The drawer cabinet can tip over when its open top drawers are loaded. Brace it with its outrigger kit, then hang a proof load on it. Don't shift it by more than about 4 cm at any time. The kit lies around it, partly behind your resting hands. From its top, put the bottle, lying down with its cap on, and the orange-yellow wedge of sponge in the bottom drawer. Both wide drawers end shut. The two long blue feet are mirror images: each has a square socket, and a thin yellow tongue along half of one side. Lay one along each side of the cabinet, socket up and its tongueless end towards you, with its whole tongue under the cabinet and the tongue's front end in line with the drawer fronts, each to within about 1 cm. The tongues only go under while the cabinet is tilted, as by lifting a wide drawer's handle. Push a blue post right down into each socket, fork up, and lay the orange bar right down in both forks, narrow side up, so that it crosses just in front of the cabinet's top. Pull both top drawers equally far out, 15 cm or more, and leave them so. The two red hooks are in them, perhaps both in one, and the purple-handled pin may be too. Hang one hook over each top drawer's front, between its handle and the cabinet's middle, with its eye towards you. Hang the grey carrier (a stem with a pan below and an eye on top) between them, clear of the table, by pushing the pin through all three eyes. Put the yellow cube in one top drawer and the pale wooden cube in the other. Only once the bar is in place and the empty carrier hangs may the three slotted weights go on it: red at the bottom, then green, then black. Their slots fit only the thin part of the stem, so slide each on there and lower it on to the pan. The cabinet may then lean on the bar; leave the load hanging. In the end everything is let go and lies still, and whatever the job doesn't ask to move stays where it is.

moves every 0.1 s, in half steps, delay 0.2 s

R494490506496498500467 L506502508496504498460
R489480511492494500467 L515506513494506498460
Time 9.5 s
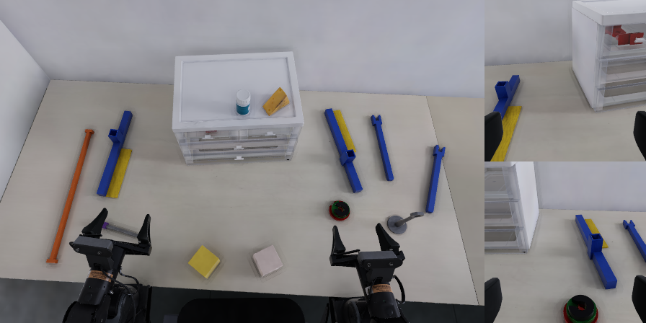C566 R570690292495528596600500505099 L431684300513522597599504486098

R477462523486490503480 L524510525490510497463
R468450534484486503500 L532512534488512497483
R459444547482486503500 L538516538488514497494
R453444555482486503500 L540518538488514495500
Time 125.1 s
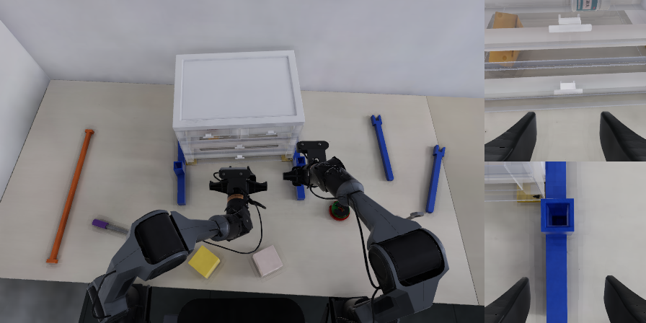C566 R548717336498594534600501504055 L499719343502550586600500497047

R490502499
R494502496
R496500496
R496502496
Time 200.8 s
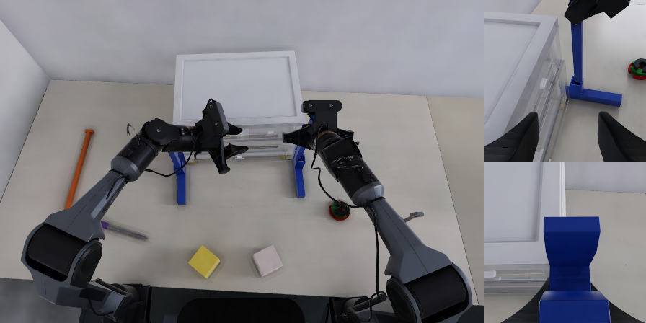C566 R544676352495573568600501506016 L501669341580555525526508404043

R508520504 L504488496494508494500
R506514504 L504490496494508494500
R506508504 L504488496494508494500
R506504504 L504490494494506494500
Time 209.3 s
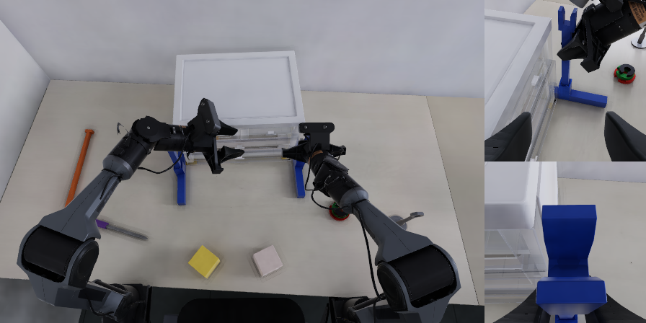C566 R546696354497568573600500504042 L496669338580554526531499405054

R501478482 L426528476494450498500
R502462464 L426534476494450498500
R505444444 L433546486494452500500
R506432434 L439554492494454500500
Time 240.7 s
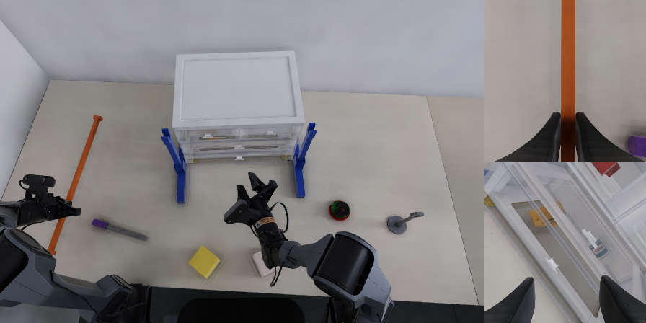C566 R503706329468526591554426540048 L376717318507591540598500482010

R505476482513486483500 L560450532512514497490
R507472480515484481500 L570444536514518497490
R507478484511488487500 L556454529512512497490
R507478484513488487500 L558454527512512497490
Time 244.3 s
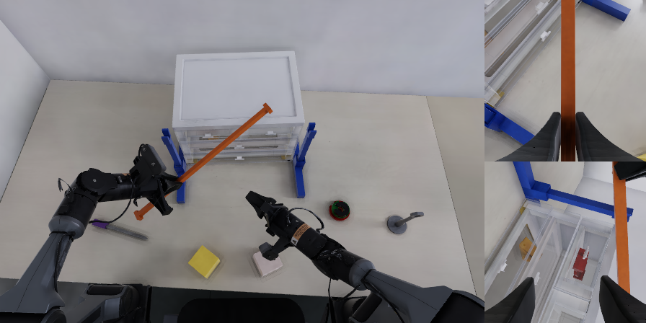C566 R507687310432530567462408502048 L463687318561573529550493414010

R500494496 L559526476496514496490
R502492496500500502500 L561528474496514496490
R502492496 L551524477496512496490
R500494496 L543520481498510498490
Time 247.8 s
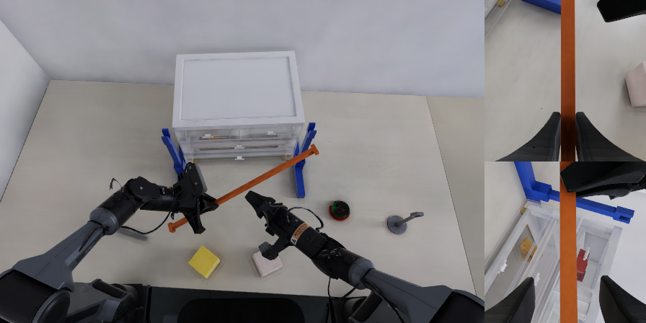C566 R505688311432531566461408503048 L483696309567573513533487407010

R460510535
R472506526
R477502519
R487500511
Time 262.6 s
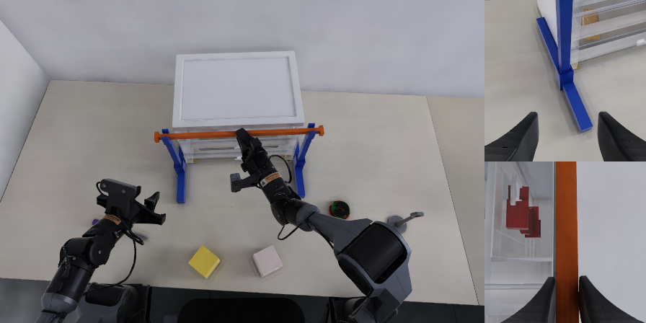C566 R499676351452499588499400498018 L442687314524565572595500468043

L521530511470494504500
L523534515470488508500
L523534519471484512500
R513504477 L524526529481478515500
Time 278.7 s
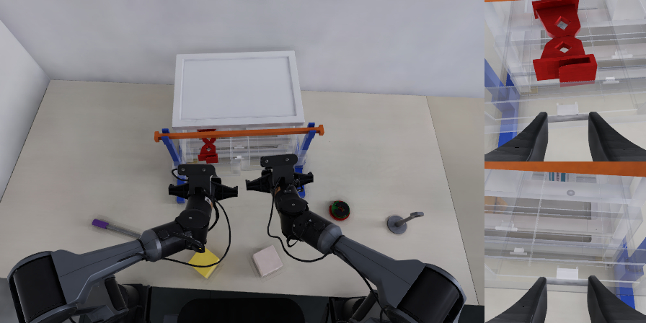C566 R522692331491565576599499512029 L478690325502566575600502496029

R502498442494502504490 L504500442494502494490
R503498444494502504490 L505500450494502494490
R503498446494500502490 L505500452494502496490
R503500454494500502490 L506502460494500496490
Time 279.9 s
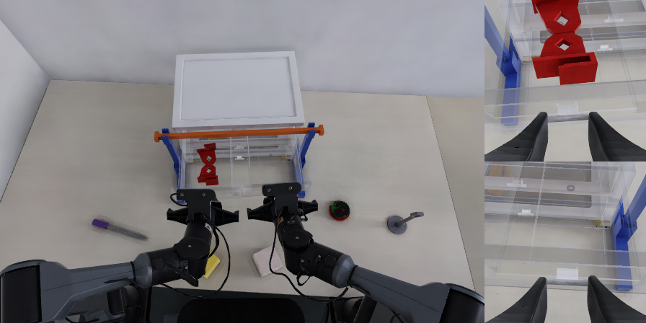C566 R522692313492569572599499512029 L479690311502569573600502496029

R501498484 L503500490
R501498488 L503500490
R501498490 L503500490
R501498490 L504500492
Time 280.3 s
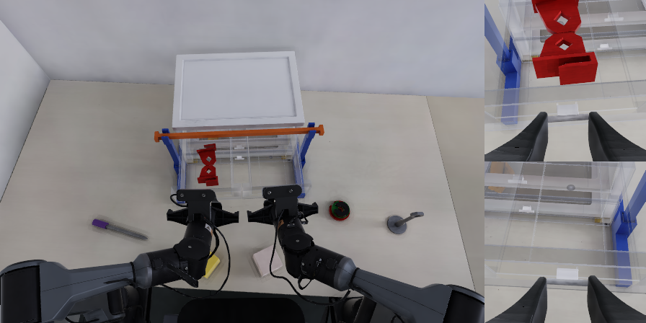C566 R522692312492569572599499512029 L479690311502569572600502496029

R501498490 L504500492
R500498492 L504500492
R500498496 L504500492
L504500492
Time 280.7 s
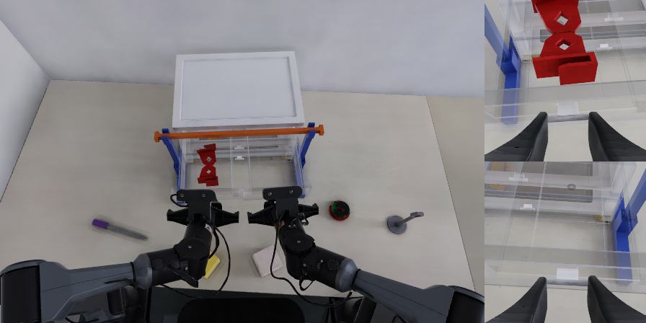C566 R522692311491570571599500513029 L479690310502569572600502496029

L504500492
L502500494
L502500496
hold
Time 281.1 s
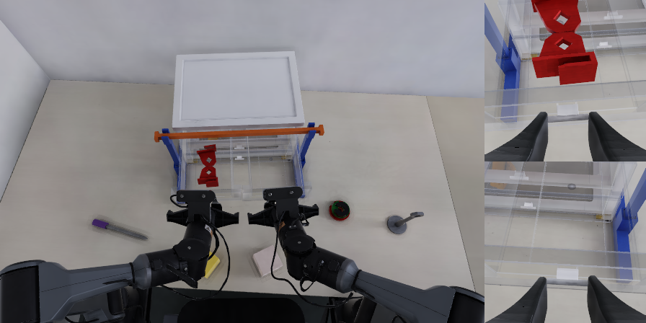C566 R522692311491570571599500513029 L479690310502570572600501495029

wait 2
R500498500500502502520 L502500498500500496519
R500498500500502502520 L502498500500500496519
R500498500500502500517 L500498500500498498517
hold
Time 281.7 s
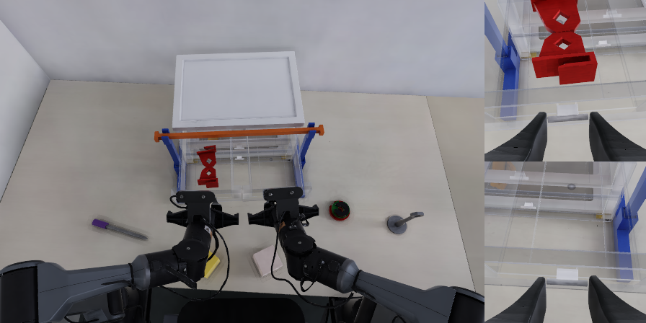C566 R522691311490569571599503511046 L479690309504570571600499495045

R500504502500498494500 L496500504
R500504504502496494500 L496500504
R500504504502496492500 L496500504
R498504504502496492500 L496500504
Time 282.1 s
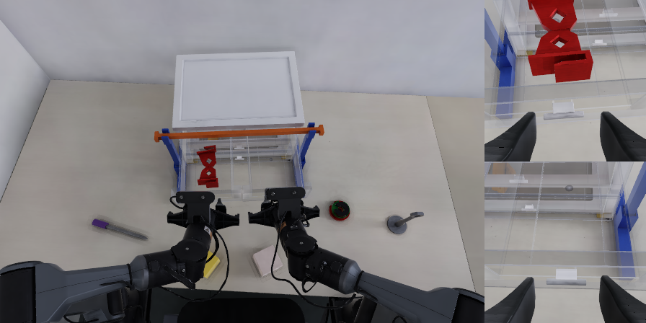C566 R523691310490570571599504510048 L480690309505570571600499495047

R498504502502496492500 L496500504
R502494492502496492500 L495484488
R503484482502496492500 L494470470502498504500
R503480478502496492500 L496442472496502502518
R505484480501494490500 L499420484492504498518
R503490486501494490500 L500424494490506499509
R502494492501494490500 L495434524490506503500
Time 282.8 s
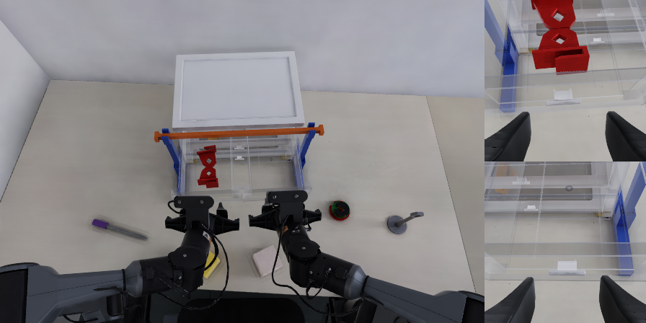C566 R523688307489569571599505510048 L480683304506572570600497494064

R502496494501494490500 L491444553490506505500
R500498496501494490500 L492452561492506504500
R500500498501494490500 L496468570492506502500
R500502500501494490500 L503484580490508503500
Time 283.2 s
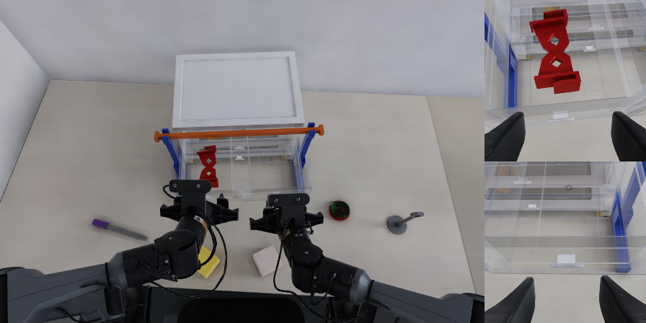C566 R523686305489569571599505510048 L479673310507575565600498492064

R500502502501494490500 L507496582490508503500
R500502502501494490500 L507502586490510503500
R500504502501496490500 L507506582492508500500
R498502502501496490500 L507506576494508498500
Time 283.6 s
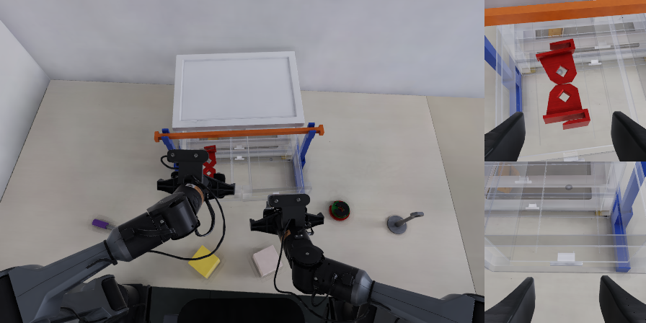C566 R523686305489569571599505510048 L478671322508579560599498490064

R498504502501496490500 L506506560496506498500
R498504504502494492500 L503504550498506498500
R500506504502494492500 L505502544498506498500
R498506502501494490500 L505502542498506498500
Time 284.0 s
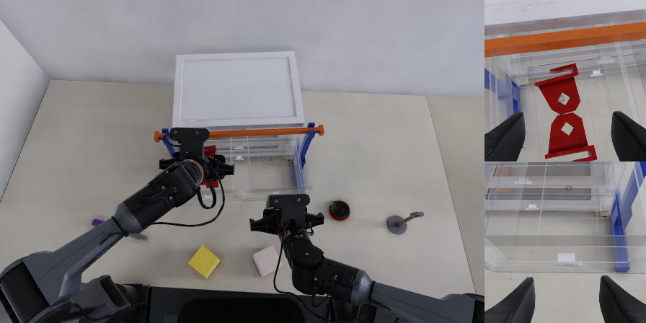C566 R523686305489569571599505510048 L478673331509582557599497488064

R498506502501494490500 L504500538
R498506502501494490500 L502500534
R498506504501494490500 L502500530
R498506504502494492500 L502500528500502498500
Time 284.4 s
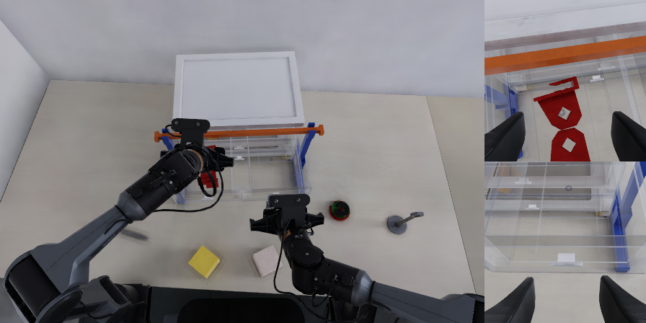C566 R523686305489569571599505510048 L478673335511583555599497486064

R500506504501494490500 L502500530
R498506502501494490500 L504500528
R498506502501494490500 L503498522
R498506502501494490500 L503496518
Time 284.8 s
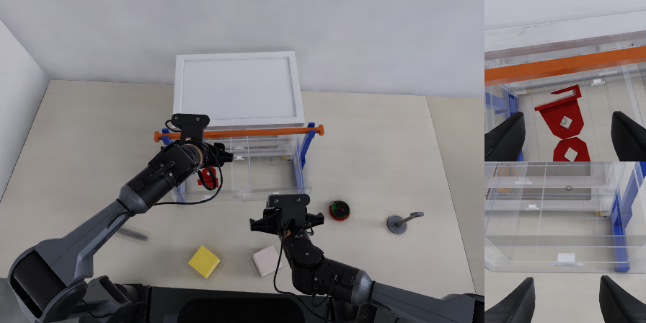C566 R523686305489569571599505510048 L478674338511584553599496485064

R500506504501494490500 L503496514
R498506504502494492500 L503496514
R498506502501494490500 L503498514
R498506502501494490500 L503498514
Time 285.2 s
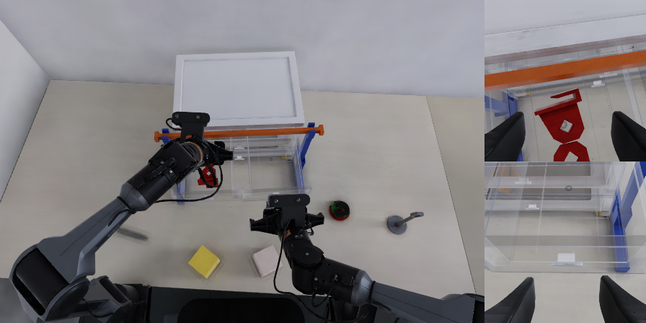C566 R523686305489569571599505510048 L478674339511584553599496485064

R498506502502494492500 L503498512
R498506504502494492500 L503496512
R498506502501494490500 L503496514
R498506502501494490500 L501496514
R498506502501494490500 L501496512
R498506504502494492500 L503498512
R500506504501494490500 L503498512
R500506502500496492500 L503496512
R498506502500496492500 L501496512
R498506502500496492500 L501498512
R498504502502496494500 L501498512
R500506504502496494500 L503496512
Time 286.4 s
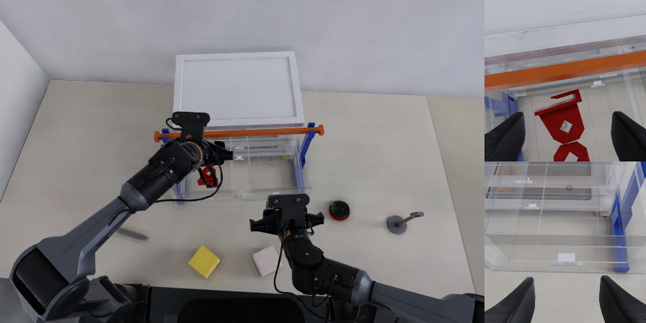C566 R523686305489569571599504511048 L478674339511584553599496485064

R500506504500498494500 L503498512
R500506504500496492500 L503498512
R498506502502496494500 L501498512
R498506502502496494500 L501498512
R498506502500496494500 L503498512
R500506504502498494500 L503498512
R498506504502498494500 L501498512
R498506502500498494500 L503502516
R500506504502496494500 L503506520
R500506504502496492500 L503512522
R500506504502498494500 L503512520
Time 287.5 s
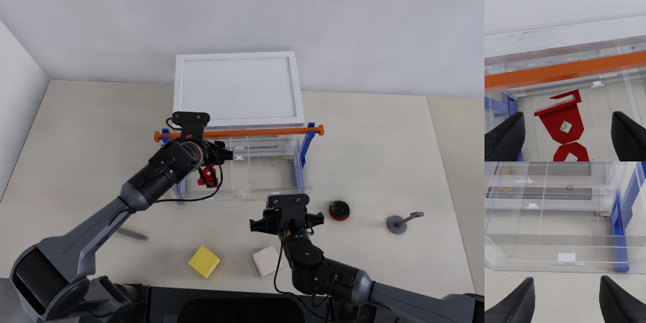C566 R523686305489569571599504511048 L478674339512584554599496485064

R498506504502496494500 L503510518
R500506504502498494500 L501508514
R500506504502496492500 L499508512
R500506504502496494500 L499506512
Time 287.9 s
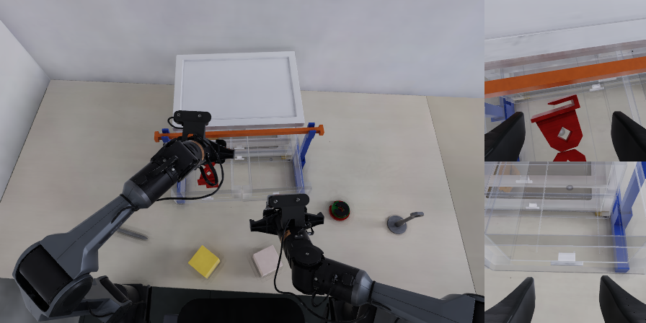C566 R523686305489569571599504511048 L479675340512583554599495485064

R500506504502496492500 L499506512
R500506504500498494500 L499506510
R498506502502496494500 L499506510
R498506504502496494500 L499504510
R498506502502496494500 L499504510
R500506504502496494500 L499504510
R500506504502496494500 L499504510
R500506504502496492500 L499504510
R498506502502496492500 L500504508
R498506502502496494500 L500502506
R500506504502498494500
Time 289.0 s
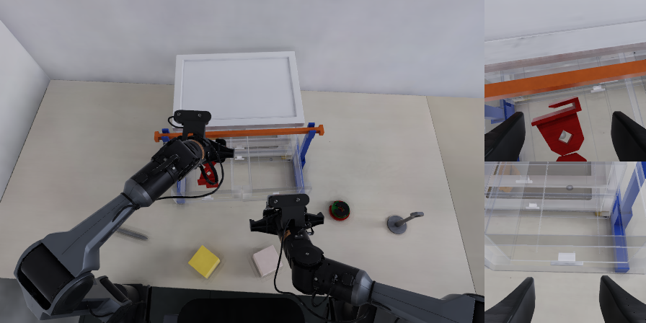C566 R523686305489569571599504511048 L479676341512583554599496485064

R500506504502498494500
R500506504502496492500
R500506504502496492500
R500506504502496492500
R500506504502498494500
R500506504502496494500
R500506504500498494500
R500506504500498494500
R498506502502496494500
R498506502502496494500
R498506502500496494500
R500506504500498494500 L498506502498494500500
R498506502502498494500 L498514502494488500500
R498506502502498494500 L494526504488476503500
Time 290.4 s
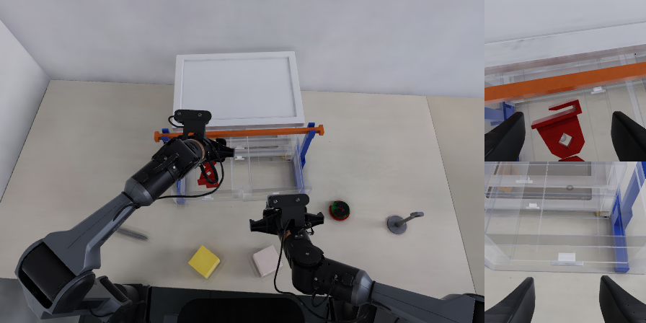C566 R523686305489569571599503511048 L479676342512583554599496485064

R498506502 L490534505484466505500
R500504504 L486538503482462507500
R500504504 L488540499482462507500
R500504504 L490540503486470507500
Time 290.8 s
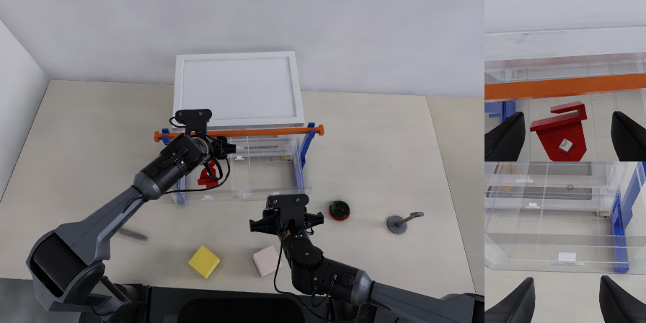C566 R523686305489569571599503511048 L478682344504587549600496500064

R500504504 L490542507490478507500
R500504504 L493534508496488504500
R500502502 L493526508498494504500
L494512506
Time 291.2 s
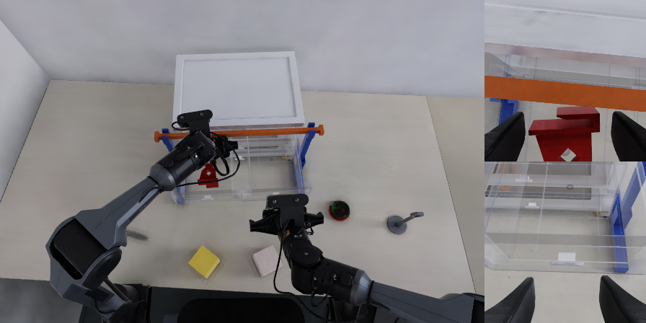C566 R523686305490569571599502512048 L477689345495590543599499513064

L496508502
L494506500
L496504500
L496504500500498502460
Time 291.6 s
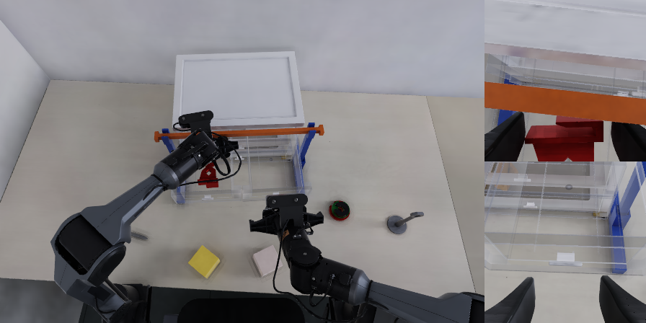C566 R523686305491569572599501512048 L477690346495590543599499513064

L496504498500498502460
L496502498500498502460
L494502500500498502460
L494502500500498502460
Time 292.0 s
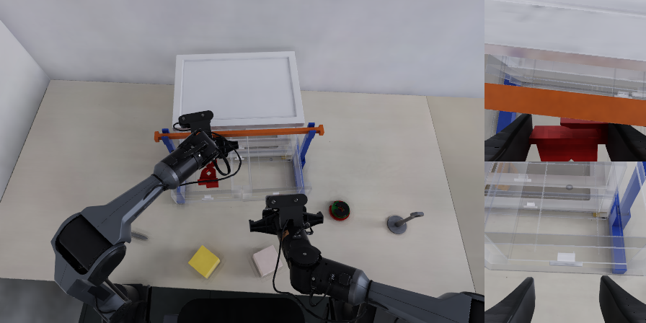C566 R523686305491569572599501512048 L477690346495590543599499514053

L494502498
L496502498
L496502498
L494502498
L494476496502500502490
L494450494504502502490
R497484490498498508485 L497428482510514499490
R497468480497496518485 L500410470518526497490
R496442466494494530491 L515406449519532485490
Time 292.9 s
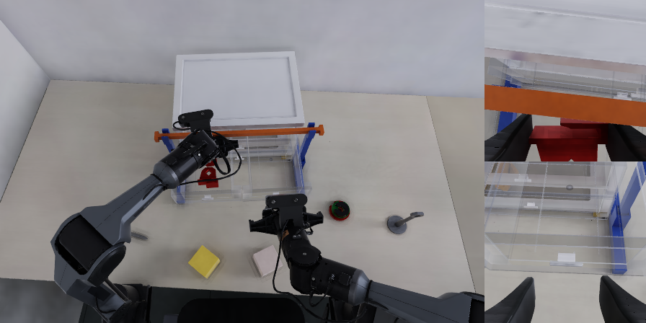C566 R523686305491569572599501512041 L477686346495589545599499512053

R493424454492494541500 L528412432517532475490
R491418448491494547500 L542430427506522466490
R493418448489494547500 L548444425497512458490
R498440460490496535500 L539464442494504466490
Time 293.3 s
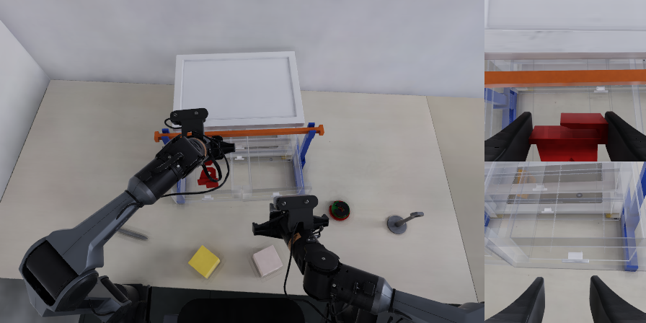C566 R522675300476567570597519515033 L479672338512584553599488496053

R498440460492494535500 L539466442492502466490
R495434458492492537500 L540462437492502462490
R496440464492494533500 L535466446492502466490
R486436469492494535500 L539464442492500462490
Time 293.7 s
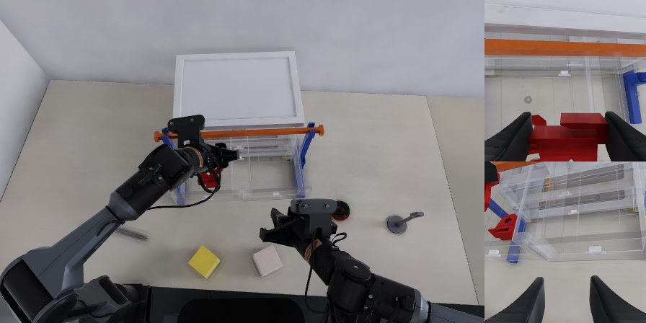C566 R522665294462564567591538516033 L485666329528582549595470495053

R478430469490492537500 L542462437490500461490
R478440473492492533500 L535466446492500466490
R463446484494492530500 L539462442492500464490
R452454495496494528500 L537462442492500462490
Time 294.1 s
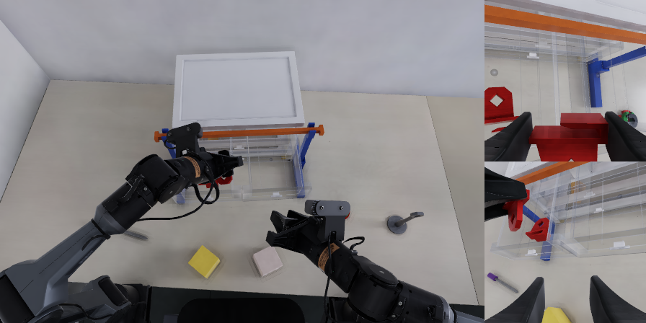C566 R519655290450559563583553517033 L491661321543578545588453497053

R450460499496496526500 L535466446492500464490
R458472503495498520500 L529468452492500468490
R470482502495498514500 L526472458494500474490
R476486501495500512500 L522474463495500476490
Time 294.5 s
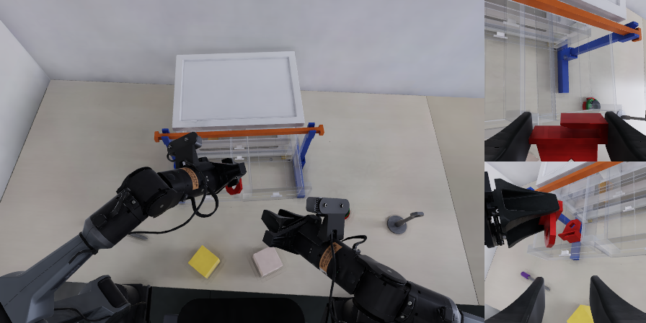C566 R513649289442554561576562518033 L496657314556571543579439499053

R482488501497500512500 L518476467495500480490
R484490501497500510500 L514480473495500482490
R486492501498498508500 L513482475497500484490
R490494501498498508500 L513484475497502486490
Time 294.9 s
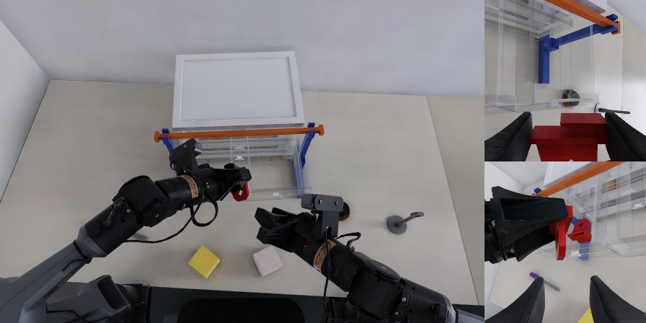C566 R511648290441553561575564518033 L498654310562567541573431502053

R492494500498500508500 L513484475497502486490
R494494498498500506500 L509486479497502490490
R494496498 L507486482497500490490
R494496498 L507488484497500490490
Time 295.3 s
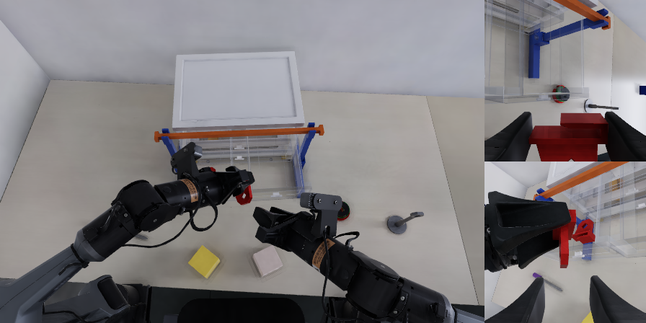C566 R511648290440552561574565517033 L500653308566564540569428502053

R496496500 L505488486500500492490
R496496500 L503490488500500494490
R496496500 L501492488
R494496498 L501492490
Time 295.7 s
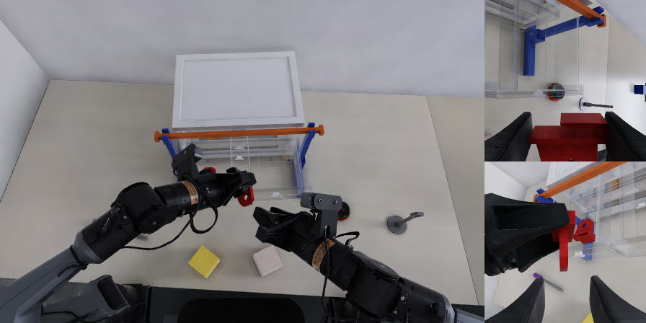C566 R511648290440552561574565517033 L501652307567563540567426503053

R494496498 L499492490
R494496500 L500492492
R496496500 L500492492
R496496500 L500492492
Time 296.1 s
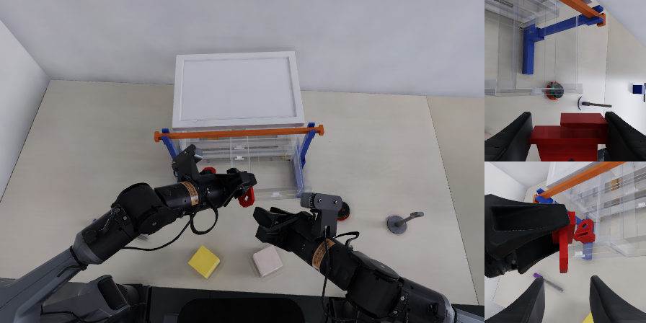C566 R511648290440552561574565517033 L501652307567562540567426504053

R494496498 L500492492
R494496498 L500492492
R496496498 L500494494
R496494500 L500498496
R496496500
R496496500
R496496498 L500498496
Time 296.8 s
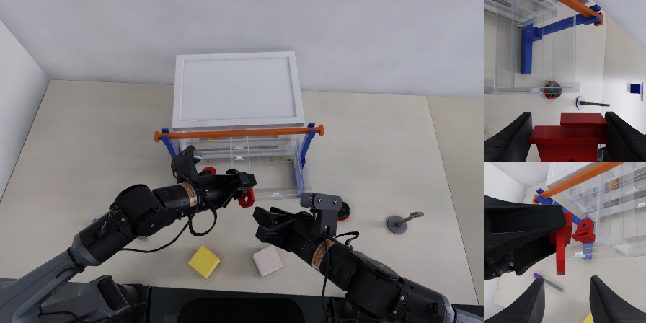C566 R510648290440552561574565517033 L501652306568562540566425503053

R494496498 L502498496
R494496500 L502498498
R496496500
R496496500
R494496498
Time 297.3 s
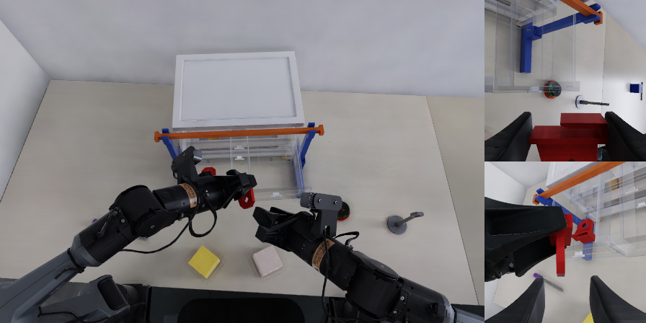C566 R510648290440552561574565517033 L501651306568562540566425503053

R494496498
R496496500
R496494500
R496496500
R494496498
R484504507
R473510518500496504500
R464518526500496504500
R460524531500494504500
R464524526
R467524524
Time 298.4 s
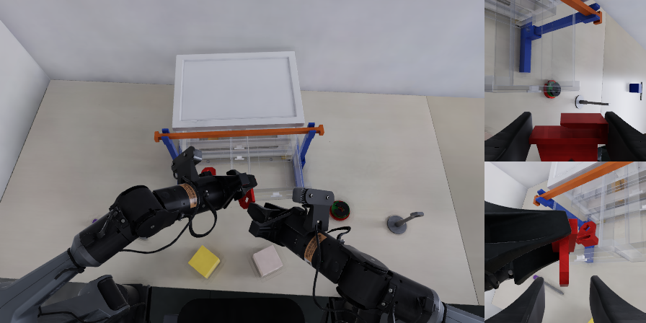C566 R506650294440553560574565518033 L501651306568562540566425503053

R475514518
R483510511
R488506505
R494504502
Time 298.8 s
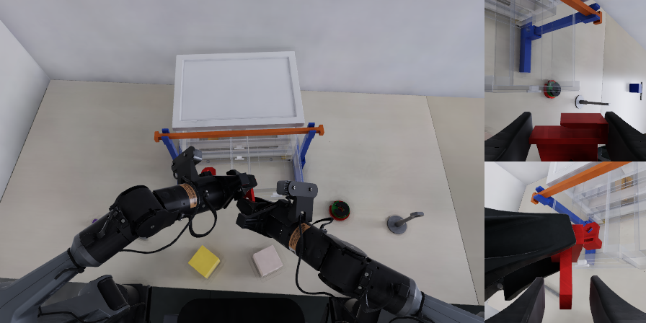C566 R502654297439553559574564519033 L501651306568562540566425503053

R496502500500498504468
R496502500500498504468
R496502500500500504482
R498502500500500502493
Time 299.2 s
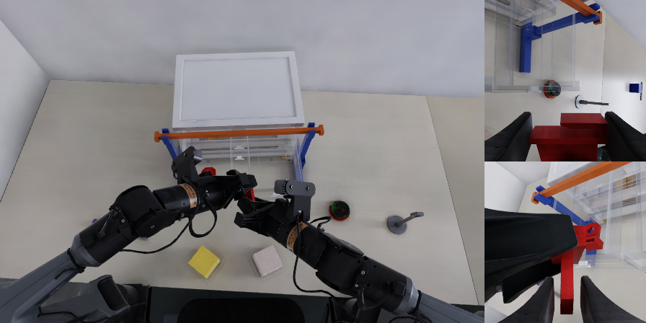C566 R502654297439552559574565519008 L501651306568561540566425503053

R498502500500500502493
R498504500500500502493
hold
hold
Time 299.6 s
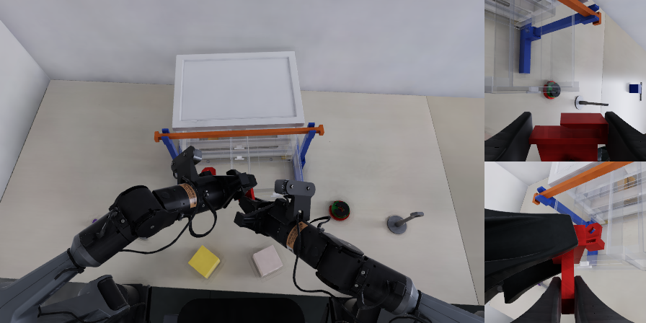C566 R502654297439552559574565519008 L501651306568561540566425503053

hold
hold
L498500500500500500514
L500500500500500500510
